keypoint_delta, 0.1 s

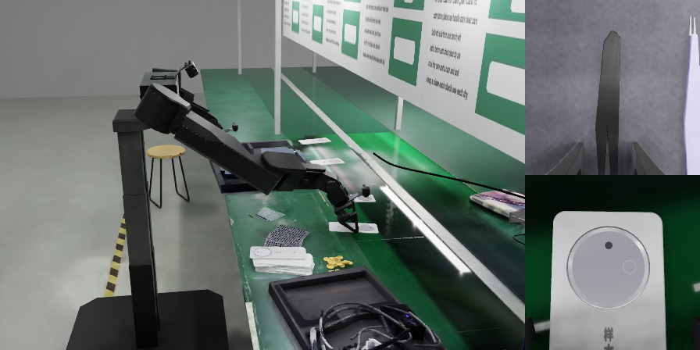R 320 791 1668, 51 86 -8, -10 -4 -99, 99. L -176 781 2481, 41 91 8, 21 0 -98, 29. Camera 806, 0 34 94, 100 0 0

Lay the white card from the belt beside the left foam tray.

R498504498496502508495506499 L502500500500499495499499504
